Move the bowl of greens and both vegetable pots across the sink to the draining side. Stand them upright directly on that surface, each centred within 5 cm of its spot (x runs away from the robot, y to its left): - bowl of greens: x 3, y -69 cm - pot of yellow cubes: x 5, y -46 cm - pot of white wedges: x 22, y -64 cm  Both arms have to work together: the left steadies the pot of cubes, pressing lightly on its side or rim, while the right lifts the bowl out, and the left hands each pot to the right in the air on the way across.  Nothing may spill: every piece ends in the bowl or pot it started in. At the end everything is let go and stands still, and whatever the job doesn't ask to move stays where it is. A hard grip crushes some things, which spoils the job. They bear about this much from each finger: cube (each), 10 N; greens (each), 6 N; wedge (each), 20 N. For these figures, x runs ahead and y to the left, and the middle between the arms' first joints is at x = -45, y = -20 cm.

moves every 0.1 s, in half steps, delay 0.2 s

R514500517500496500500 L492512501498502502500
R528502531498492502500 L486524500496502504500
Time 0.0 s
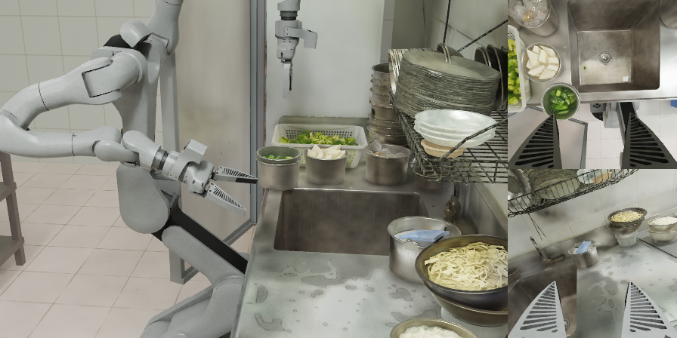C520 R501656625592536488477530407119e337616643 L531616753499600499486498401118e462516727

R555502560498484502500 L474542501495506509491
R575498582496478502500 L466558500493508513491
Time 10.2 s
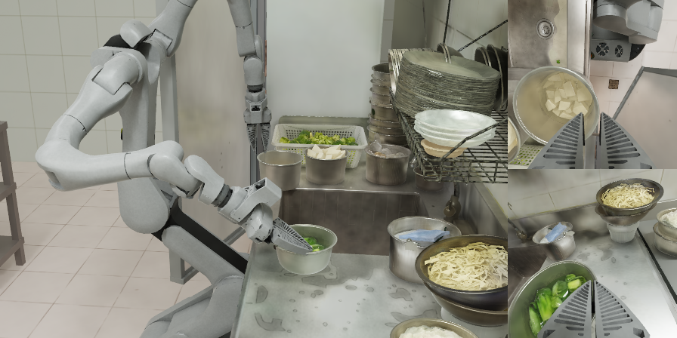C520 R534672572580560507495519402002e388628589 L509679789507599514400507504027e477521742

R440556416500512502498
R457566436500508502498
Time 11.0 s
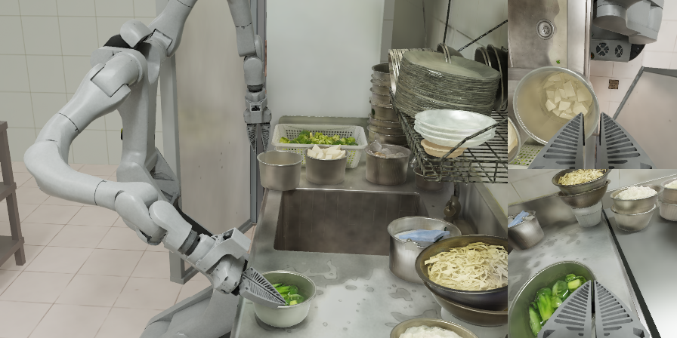C520 R518691548580560499484520403002e381630594 L509679789507599514400507504027e477521742

R496510500498500502517
R496508500
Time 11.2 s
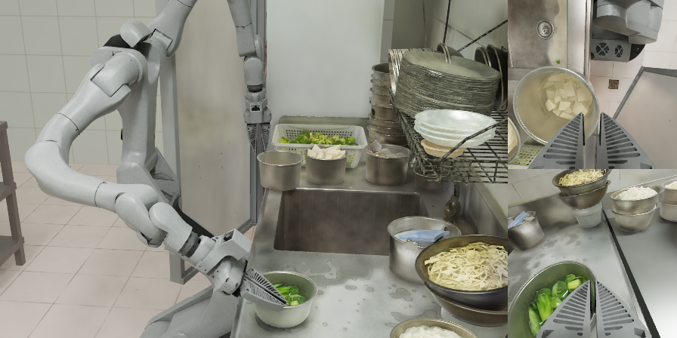C520 R518692547580560499484520403013e381630594 L509679789507599514400507504027e477521742

R496508500
R496508498
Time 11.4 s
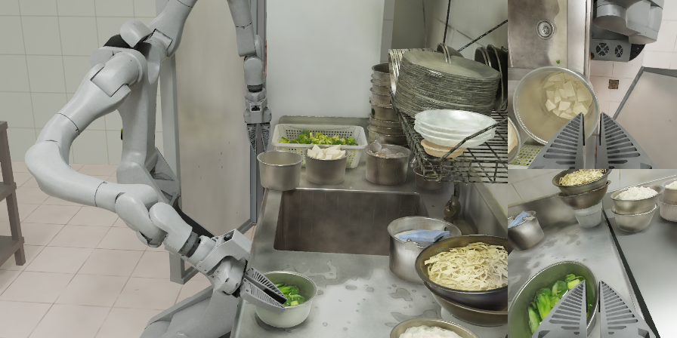C520 R518692548580560499484520403022e381630594 L509679789507599514400507504027e477521742

R498508498
R498506500
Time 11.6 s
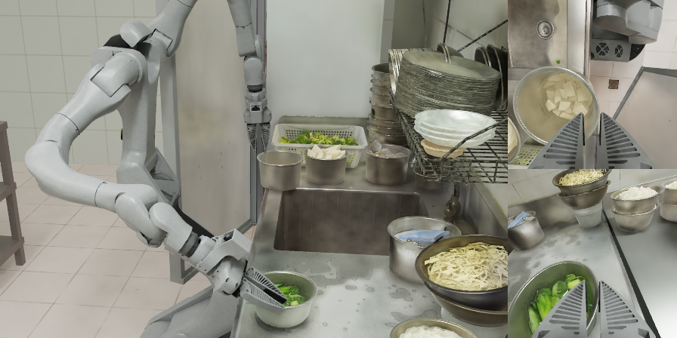C520 R518692548580560499484520403022e381630594 L509679789507599514400507504027e477521742

hold
hold
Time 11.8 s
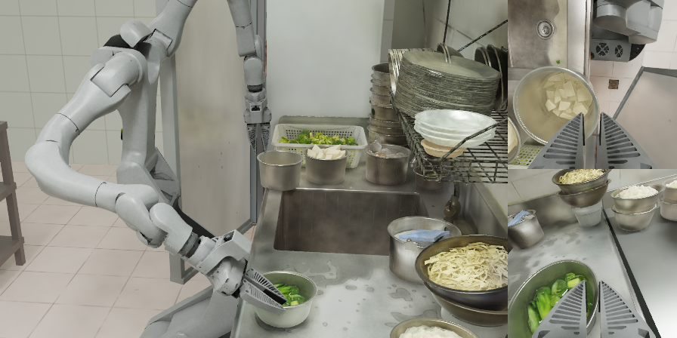C520 R518692548580560499484520403022e381630594 L509679789507599514400507504027e477521742

hold
R500480500 L500512500
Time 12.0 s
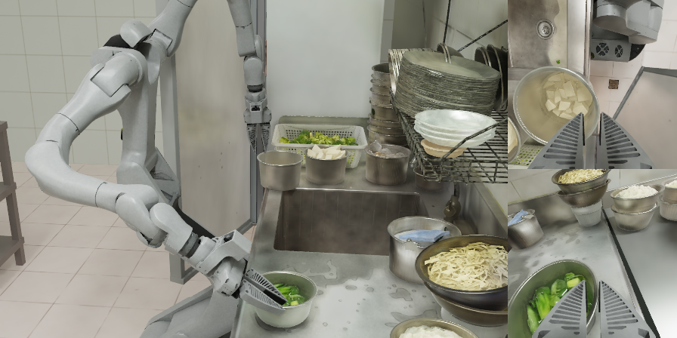C520 R518692547580560499484520403022e381630594 L509679789507599514400507504027e477521742

R500460500 L500524500
R505432508 L500536500
R508420517500498500500 L500544500
